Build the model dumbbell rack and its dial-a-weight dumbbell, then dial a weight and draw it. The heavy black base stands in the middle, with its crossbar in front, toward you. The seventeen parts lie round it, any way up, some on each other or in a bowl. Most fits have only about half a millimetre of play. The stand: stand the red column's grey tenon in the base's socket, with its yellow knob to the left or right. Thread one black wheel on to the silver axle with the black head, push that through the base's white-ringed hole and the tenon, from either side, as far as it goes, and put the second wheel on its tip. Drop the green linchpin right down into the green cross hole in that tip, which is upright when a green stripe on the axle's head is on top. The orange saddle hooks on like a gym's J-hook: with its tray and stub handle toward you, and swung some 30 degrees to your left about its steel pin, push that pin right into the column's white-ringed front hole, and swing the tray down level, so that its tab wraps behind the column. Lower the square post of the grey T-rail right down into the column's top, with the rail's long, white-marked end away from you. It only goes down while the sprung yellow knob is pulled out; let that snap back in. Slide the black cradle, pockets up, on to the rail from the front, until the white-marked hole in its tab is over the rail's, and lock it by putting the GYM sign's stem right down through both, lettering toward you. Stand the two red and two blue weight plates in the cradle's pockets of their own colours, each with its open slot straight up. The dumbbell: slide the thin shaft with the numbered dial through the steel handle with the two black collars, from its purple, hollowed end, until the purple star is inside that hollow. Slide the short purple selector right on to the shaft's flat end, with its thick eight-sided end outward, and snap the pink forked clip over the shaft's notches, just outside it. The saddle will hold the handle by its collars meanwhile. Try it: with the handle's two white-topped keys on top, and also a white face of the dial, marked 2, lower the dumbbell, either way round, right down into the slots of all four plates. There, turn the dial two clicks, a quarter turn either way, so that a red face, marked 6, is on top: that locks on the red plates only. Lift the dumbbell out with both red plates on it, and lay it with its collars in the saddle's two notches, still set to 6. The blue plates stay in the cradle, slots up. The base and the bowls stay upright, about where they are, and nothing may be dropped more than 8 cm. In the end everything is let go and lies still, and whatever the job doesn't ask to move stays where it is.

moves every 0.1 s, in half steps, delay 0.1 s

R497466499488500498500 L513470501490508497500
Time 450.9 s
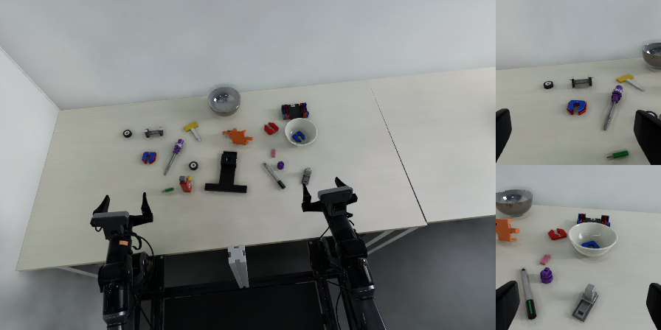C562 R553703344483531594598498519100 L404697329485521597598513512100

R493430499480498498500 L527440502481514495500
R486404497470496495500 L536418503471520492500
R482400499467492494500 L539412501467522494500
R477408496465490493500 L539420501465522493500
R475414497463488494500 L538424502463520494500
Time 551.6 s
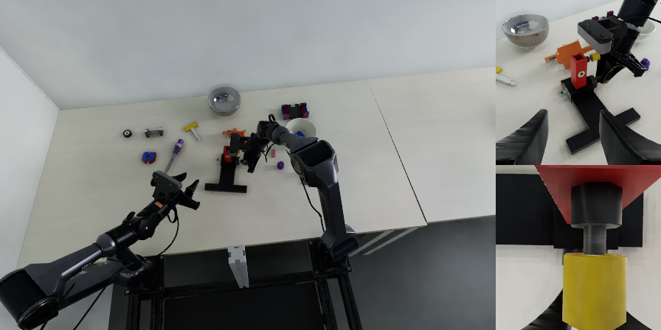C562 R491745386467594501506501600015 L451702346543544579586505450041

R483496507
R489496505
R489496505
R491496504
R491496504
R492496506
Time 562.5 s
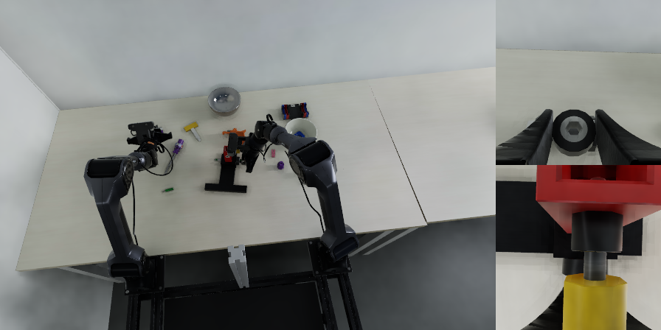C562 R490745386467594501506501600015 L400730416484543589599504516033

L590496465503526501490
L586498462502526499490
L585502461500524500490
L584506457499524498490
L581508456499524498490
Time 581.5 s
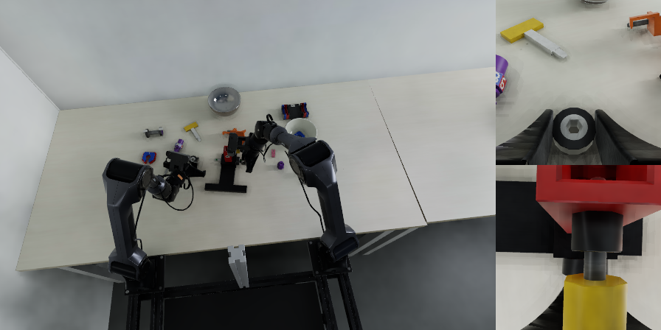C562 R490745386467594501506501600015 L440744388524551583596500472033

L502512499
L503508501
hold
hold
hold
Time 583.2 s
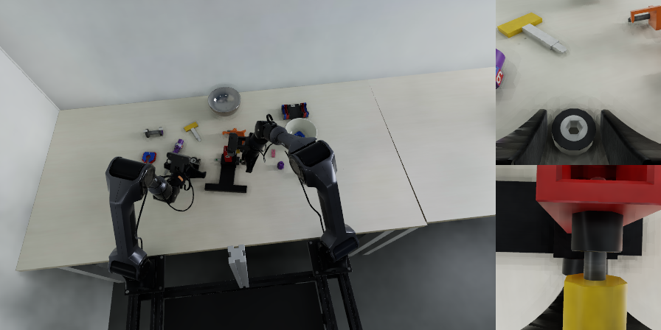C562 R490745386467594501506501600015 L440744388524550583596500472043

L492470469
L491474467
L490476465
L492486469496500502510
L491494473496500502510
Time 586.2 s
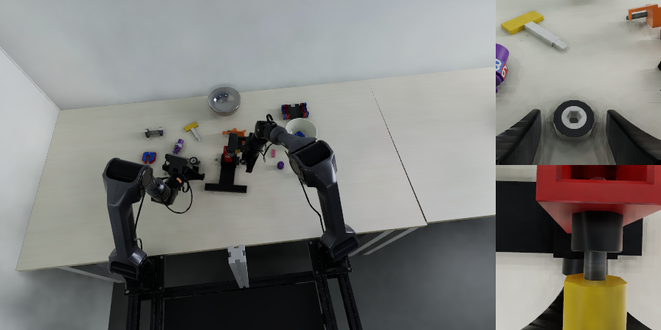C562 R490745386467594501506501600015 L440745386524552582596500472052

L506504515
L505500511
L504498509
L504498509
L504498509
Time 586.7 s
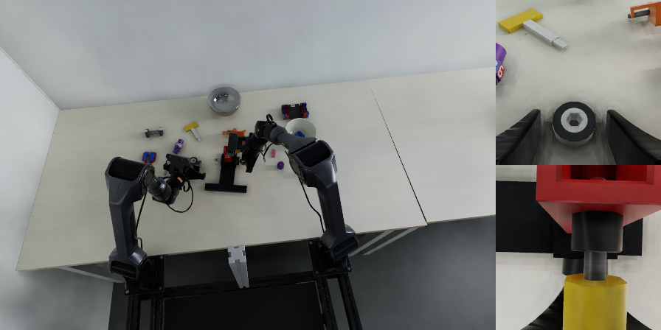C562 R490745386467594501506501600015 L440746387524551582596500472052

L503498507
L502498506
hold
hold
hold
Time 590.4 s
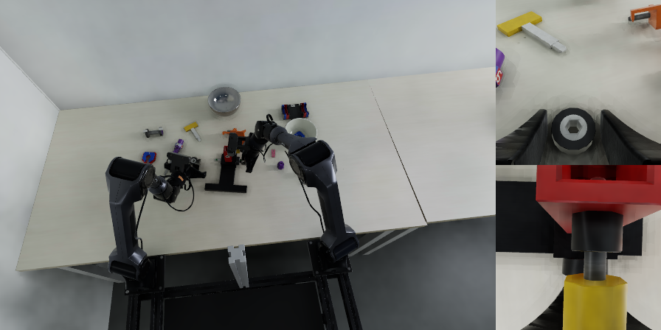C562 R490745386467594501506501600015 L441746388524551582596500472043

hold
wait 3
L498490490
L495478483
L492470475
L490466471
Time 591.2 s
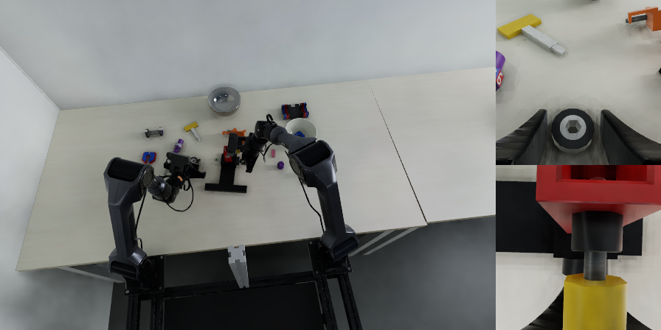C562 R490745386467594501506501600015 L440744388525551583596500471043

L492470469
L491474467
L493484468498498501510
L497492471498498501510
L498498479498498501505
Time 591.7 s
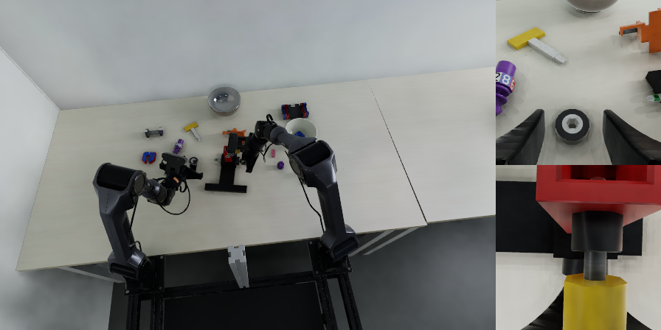C562 R490745386467594501506501600015 L439738383525550583596500472051

L499496487
L500496494
L500496494
L500496494
L500496494
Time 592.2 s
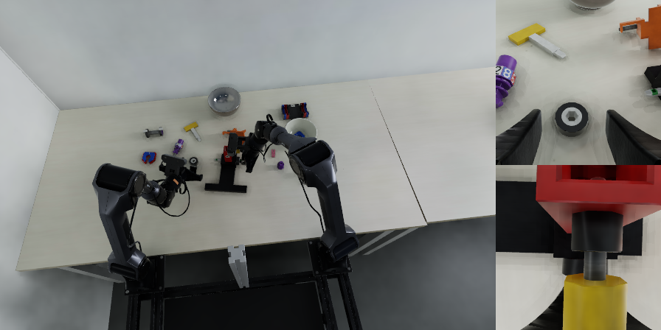C562 R490745386467594501506501600015 L439738382524550583596500472052

L498496494
L498498496
hold
hold
hold
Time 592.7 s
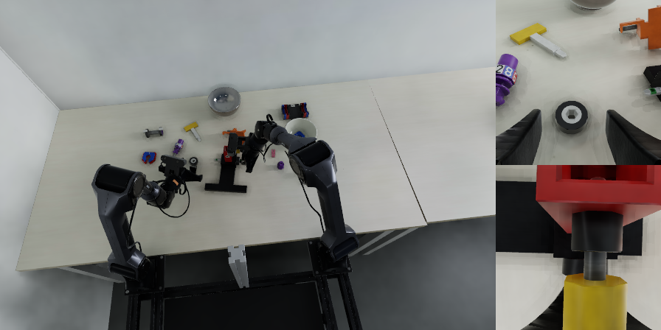C562 R490745386467594501506501600015 L439738381524550583596500473052

L501508508
L501516517
L503524523
L502528527
L502520521
L502518521
L504518520
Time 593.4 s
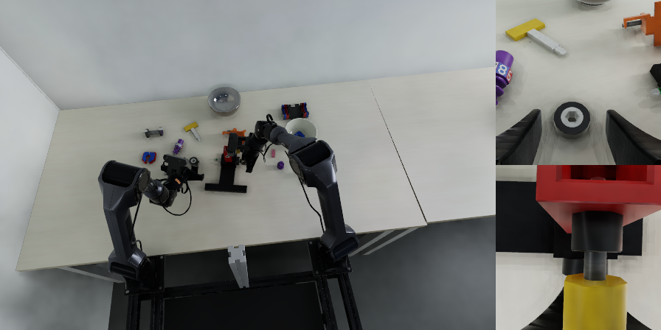C562 R490745386467594501506501600015 L440741384524550583596500473052

L506518519
L503518518
L503518518
L503518518
L502516516
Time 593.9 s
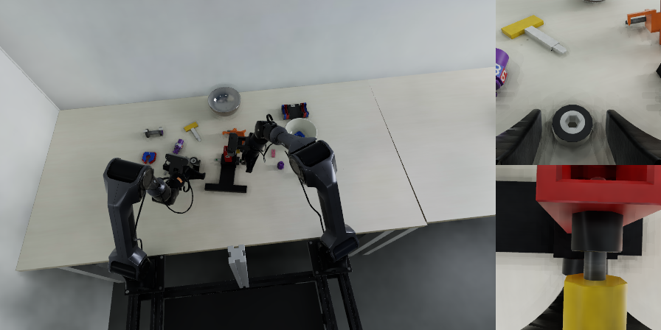C562 R490745386467594501506501600015 L440744387524550583596500473052

L503512512
L502508510
L501506508
L500504506
L500504506
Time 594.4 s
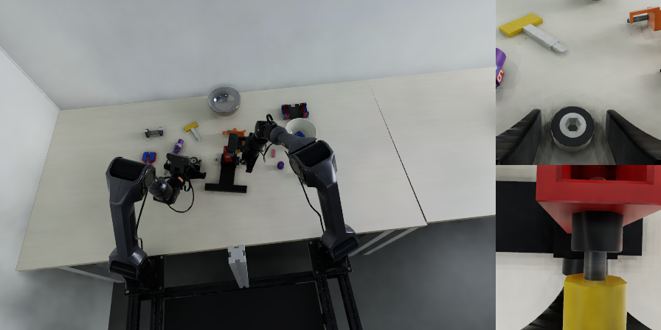C562 R490745386467594501506501600015 L440745388524550583596500473052

L500504506
L500504504
L499504503
hold
hold
hold
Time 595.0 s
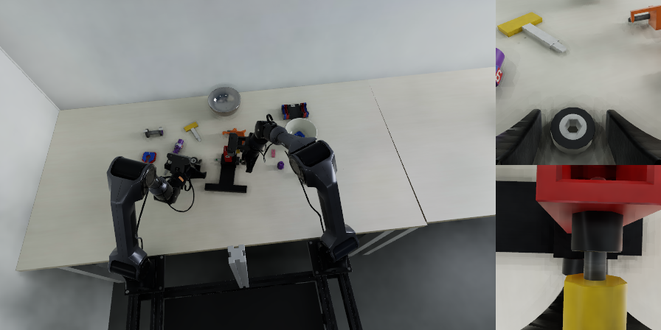C562 R490745386467594501506501600015 L441746388524550583596500473052

L500500500502502499460
L500500500502502499460
L502500499502502499462
L502500499500500500467
L501500497500500500467
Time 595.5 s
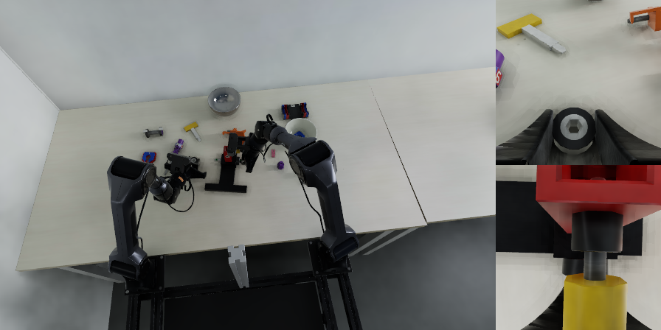C562 R490745386467594501506501600015 L441746388524549583596500472033

L499500498500500500467
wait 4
L499484498
L499470498
L499458498
L498456496
L498482494494500500490
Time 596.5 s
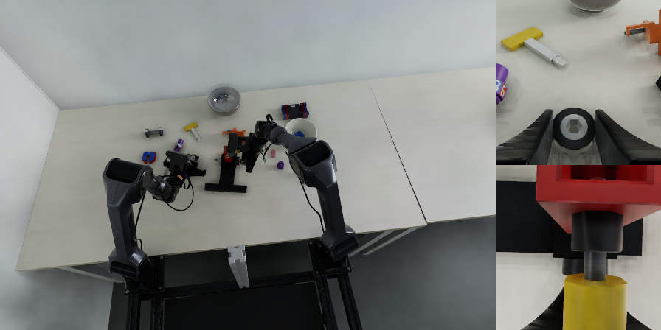C562 R490745386467594501506501600015 L441741389524548584596500472033

L498510494492500501490
L498526494492500501490
L498528496494500502490
L499526498
L500522500
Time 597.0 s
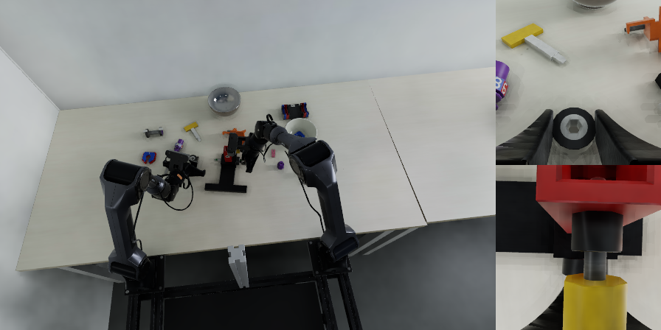C562 R490745386467594501506501600015 L440743388524551582596500472033

L500514504
L500512504
L500510506
L500506506
L502502506
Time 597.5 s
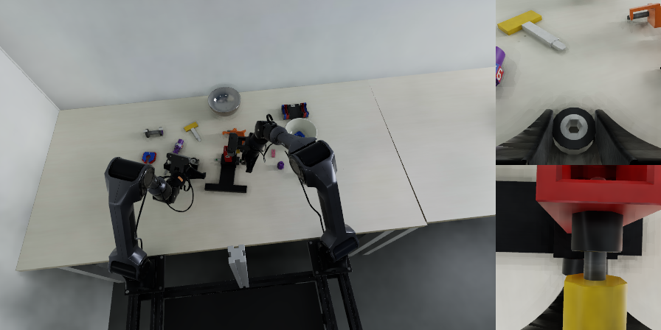C562 R490745386467594501506501600015 L440746387524552582596500472033

L500498506
L500498506
L500498506
L500498506
L502498504
hold
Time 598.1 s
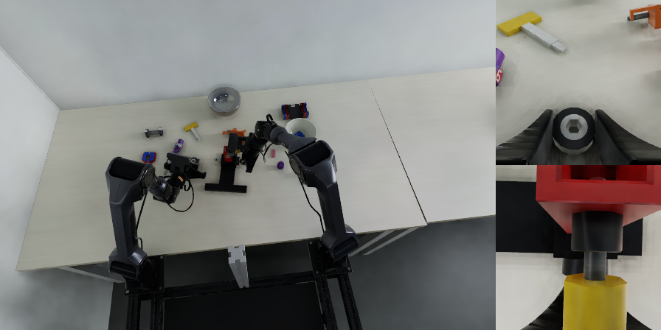C562 R490745386467594501506501600015 L440746388524551583596500472033

hold
hold
L500500500500500500514
L500500500500500500510
L500500500500500500508
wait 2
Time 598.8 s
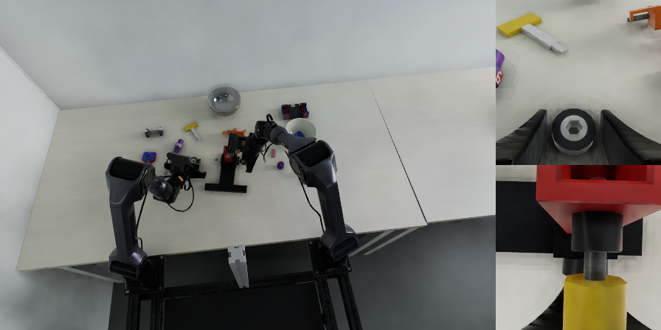C562 R490745386467594501506501600015 L441746388524551583596500472042

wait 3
L497490493
L493480483
L492470475
L492468469
L492470469
L492474469
L494482470497500499510
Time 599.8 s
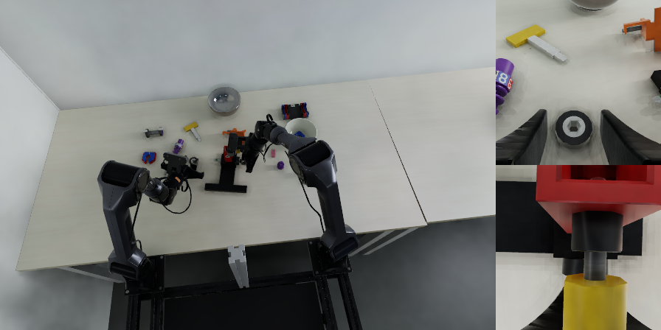C562 R490745386467594501506501600015 L439739385524549584596500472042

L497490471497502499510
L500498478498502501505
L501498487
L501496493
L500494494
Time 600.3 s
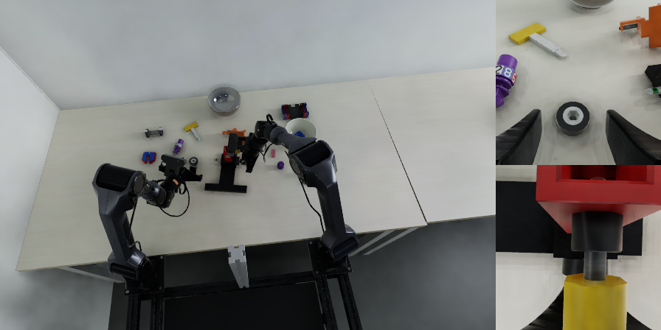C562 R490745386467594501506501600015 L439738382524550583596500472052

L498494494
L498496496
hold
hold
hold
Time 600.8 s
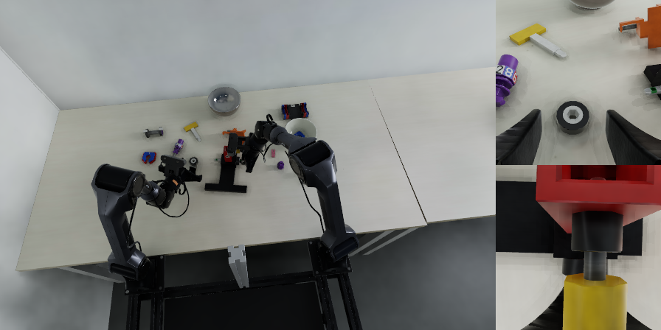C562 R490745386467594501506501600015 L439738381524550583596500472052

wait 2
L501508508
L502516514
L505524522
L506528526
L505520522
L506518519
L508518518
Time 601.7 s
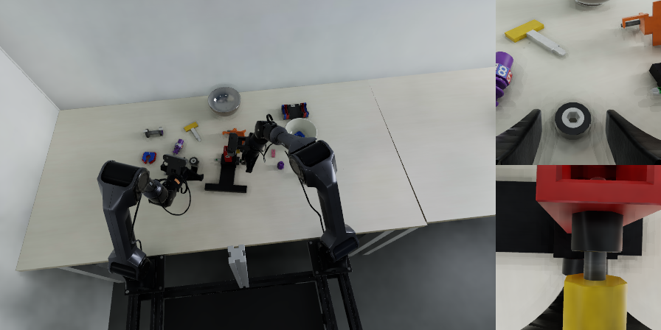C562 R490745386467594501506501600015 L439741384525550583596500471052

L508520518
L505518517
L505518517
L505518517
L505516517
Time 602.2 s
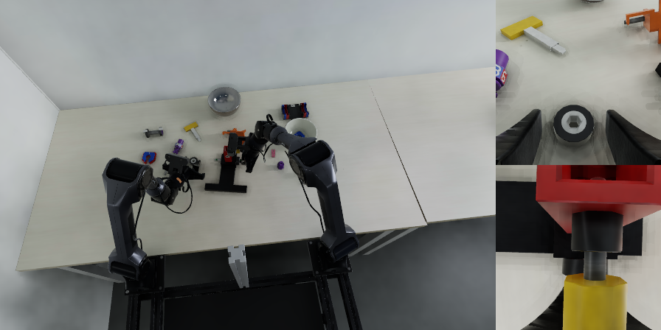C562 R490745386467594501506501600015 L440744386525550583596500471052

L503512512
L503508507
L502506506
L502506506
L502506506
L502506506
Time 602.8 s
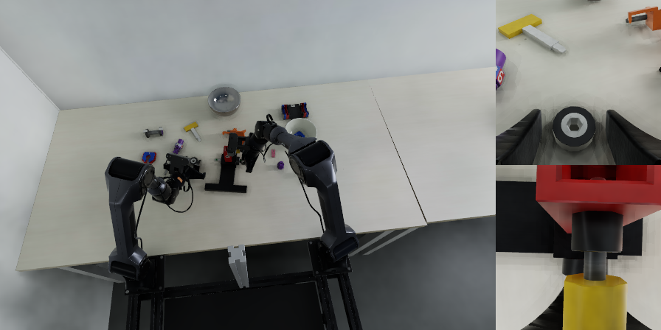C562 R490745386467594501506501600015 L440745388525550583596500471052

L502504506
hold
hold
hold
L500500500499500498460
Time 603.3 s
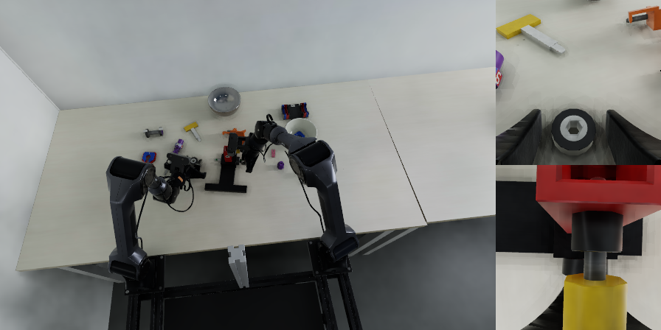C562 R490745386467594501506501600015 L441746388525550583596500471052

L498500501499500498460
L498500501500500500462
L498500501500500500468
L497500499500500500468
L499500498500500500468
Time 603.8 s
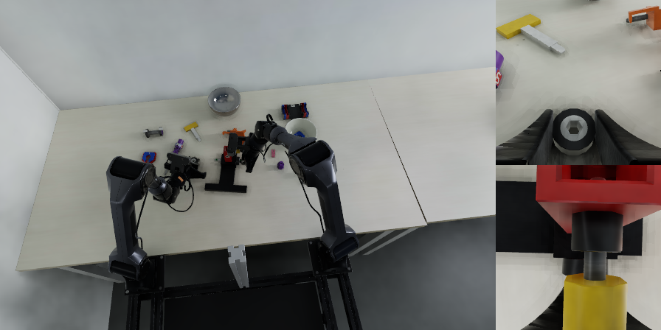C562 R490745386467594501506501600015 L441746388525550583596500471033

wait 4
L499484498
L499470498499498498490
L499458498
L498456494
L498482494
L498508494494500500490
L498524494
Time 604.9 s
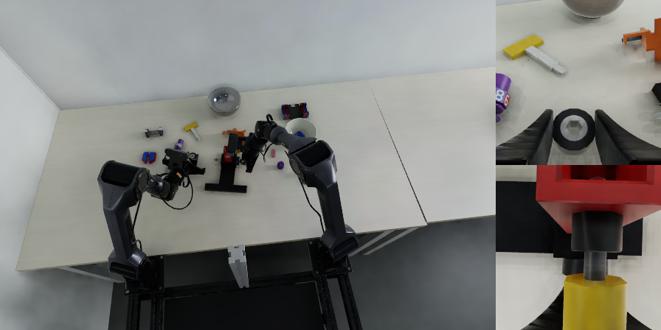C562 R490745386467594501506501600015 L441739389525548584596500471033

L498530494
L500528496
L502520499
L503514501
L502512504
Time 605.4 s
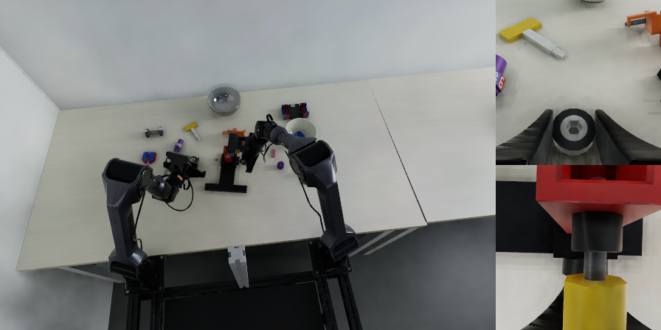C562 R490745386467594501506501600015 L440744388525551582596500471033

L502512504
L502506504
L502500504
L502498504
L502498504
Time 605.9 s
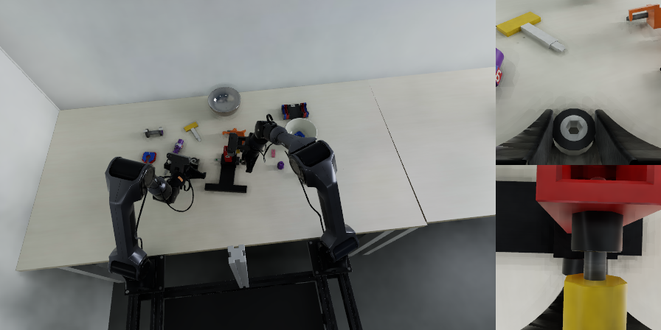C562 R490745386467594501506501600015 L441746388525551583596500471033

L502498504
L502498504
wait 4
L500500500500500500514
L500500500500500500510
L500500500500500500508
hold
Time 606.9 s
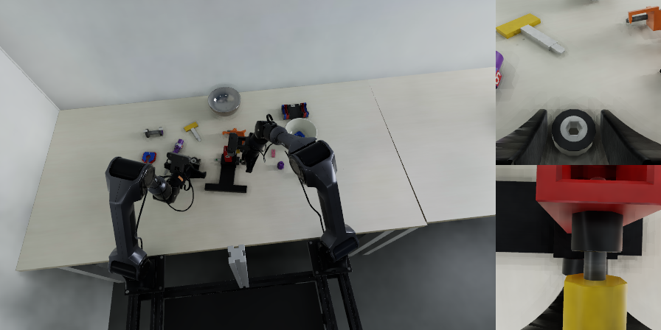C562 R490745386467594501506501600015 L441746388525550583596500471042

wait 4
L496490491
L493478483
L492470475
L492468471
L492472469
L491476467
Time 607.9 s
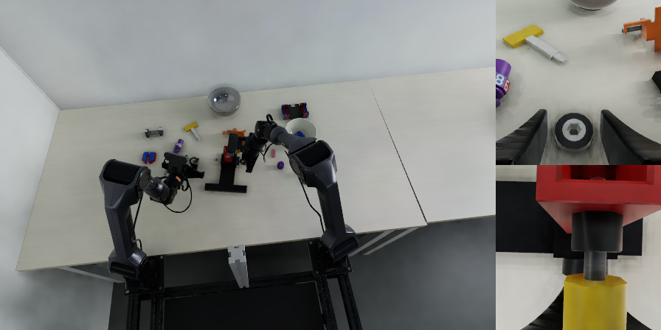C562 R490745386467594501506501600015 L440740386525548584596500471042

L490486470496498502510
L490494471496498502510
L493500477496500502505
L494500485
L496498491
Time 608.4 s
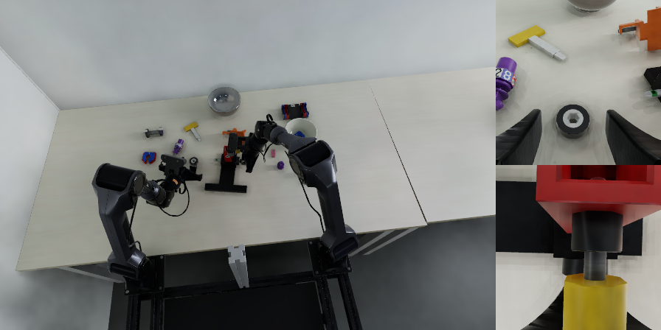C562 R490745386467594501506501600015 L439738382525549583596500471052

L497498493
L497498493
L497498493
L498498494
hold
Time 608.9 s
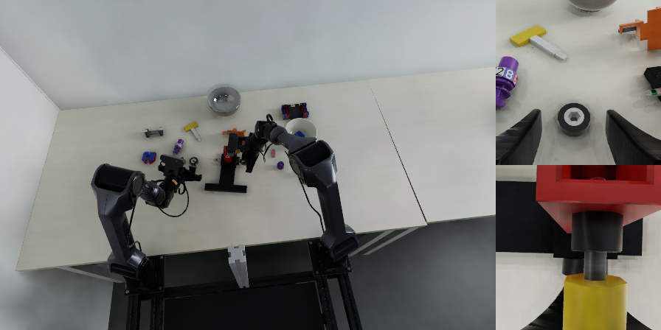C562 R490745386467594501506501600015 L438737382525549583596500472052

hold
L499504498
L499504498
L499504498
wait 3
L505510507
L508518514
L510526520
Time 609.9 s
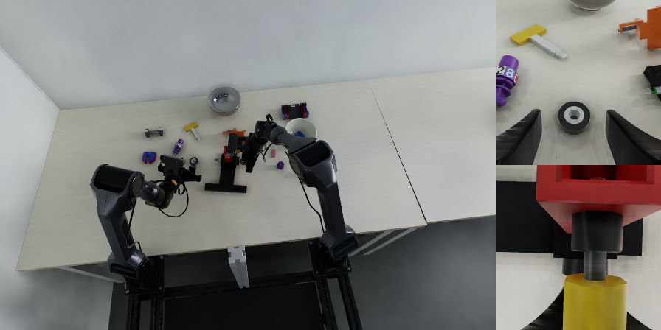C562 R490745386467594501506501600015 L438738381525550583596500471052

L511524526
L509512522
L510506524506500498500
L508506525506500500500
L508508525506500500500
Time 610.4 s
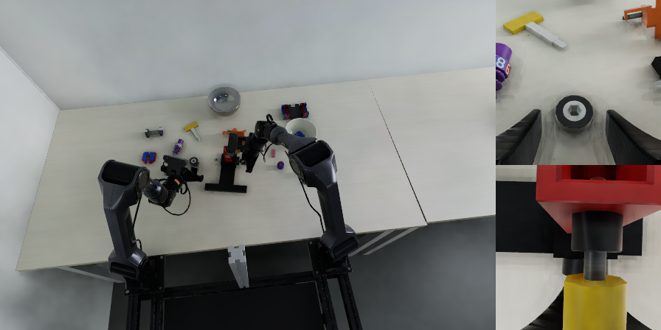C562 R490745386467594501506501600015 L439743384525552582596500471052

L509508522506500498500
L509506522506498498500
L509506522506498498500
L508504520506500500500
L505500517
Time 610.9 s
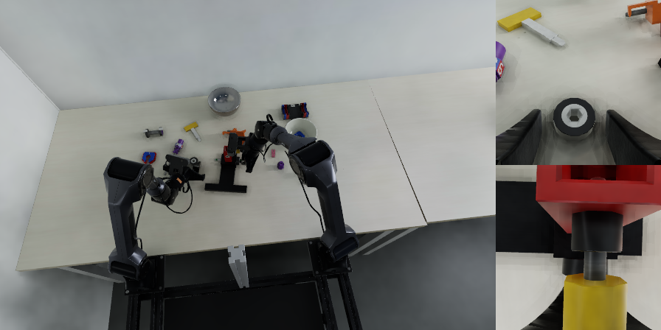C562 R490745386467594501506501600015 L440746386525552582596500471052

L504496516
L505494513
L503494512
L504494509
L504494509
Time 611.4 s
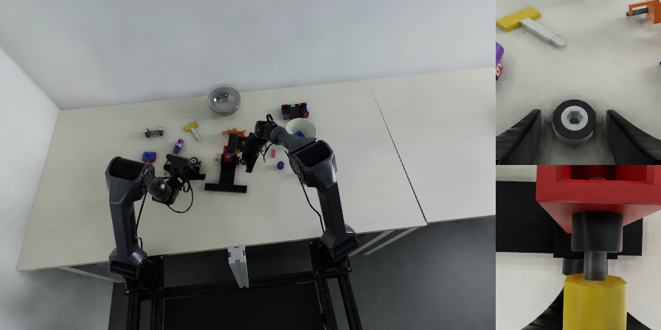C562 R490745386467594501506501600015 L440747387525551582596500471052

L504494509
L502496506
hold
hold
hold
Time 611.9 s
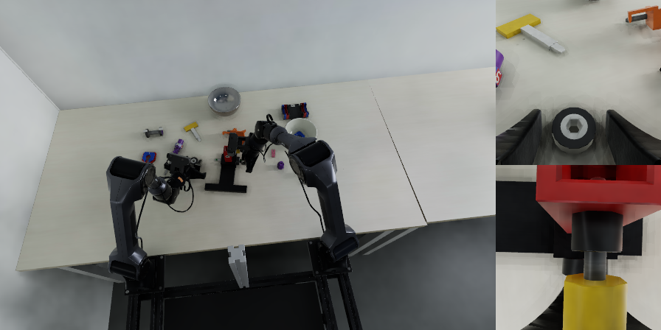C562 R490745386467594501506501600015 L441746388525550583596500471052

L500500500500500500460
L500500500500500500460
L500500500499500498462
L500500500500500500467
L500500500500500500467
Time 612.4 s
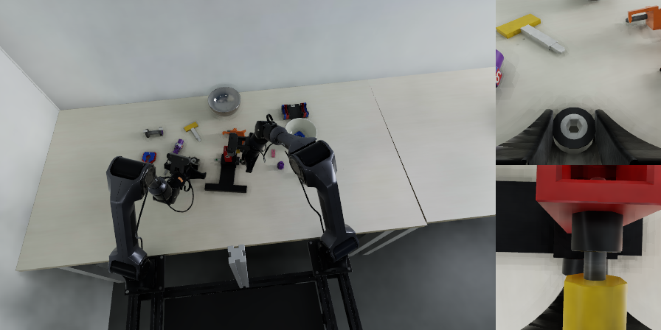C562 R490745386467594501506501600015 L441746388525550583596500471033

L500500500500500500467
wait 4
L500484500
L499470498499498498490
L499456498
L498454496
L497484493494500500490
L497512493490500502490
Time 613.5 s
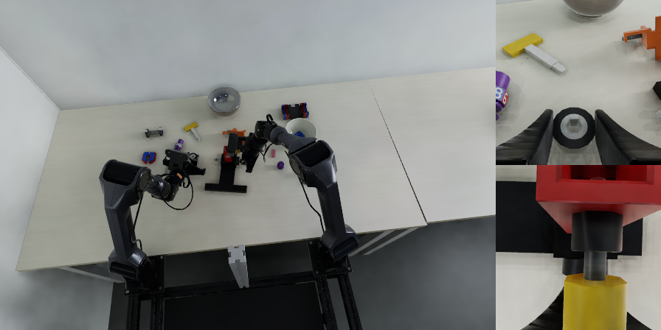C562 R490745386467594501506501600015 L441739389525548584596500471033

L497520493490500502490
L498522494494500502490
L498524496
L499524498
L500518500
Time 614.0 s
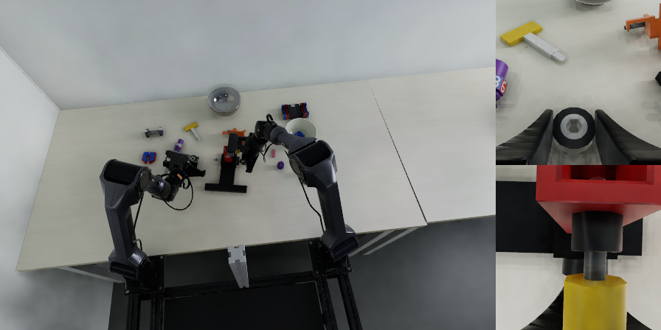C562 R490745386467594501506501600015 L440743388524552582596500472033

L499512503
L499510503
L499510503
L499506503
hold
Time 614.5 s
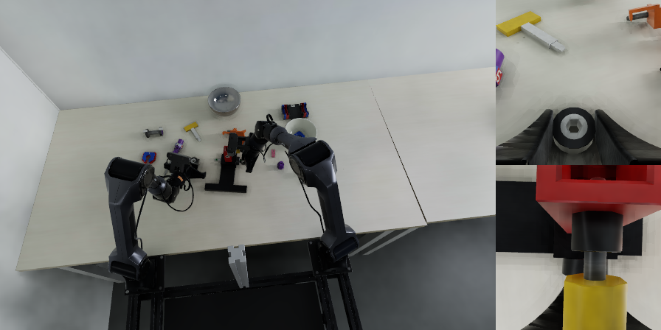C562 R490745386467594501506501600015 L441746388524551582596500471033

hold
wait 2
L498484501
L498468501499498498490
L497456499
L498454496
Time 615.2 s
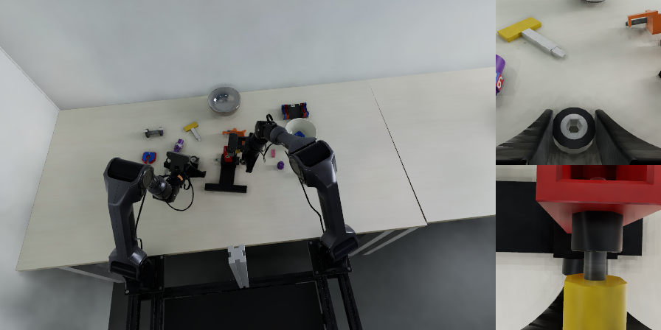C562 R490745386467594501506501600015 L441743389525550583596500472033

L477456490491486493490
L455458484483474485490
L443468478476464479490
L441478472472460475490
L449490471472462473490
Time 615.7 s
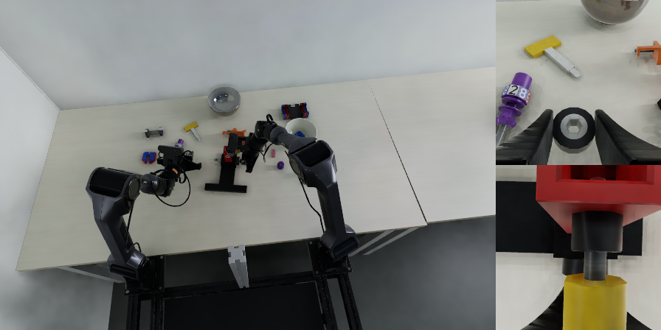C562 R490745386467594501506501600015 L436733388518553583598492484033

L456496471473462472490
L462500470473464470490
L465500473473464470490
L473502476473466470490
L479502481474466469490
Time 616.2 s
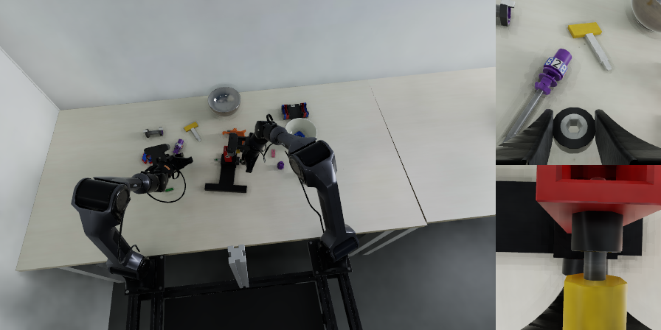C562 R490745386467594501506501600015 L427732384508565576596474512033

L488504481474468468490
L492504482473468466490
L498506484473470466490
L502508484473470466490
L507510484473470466490
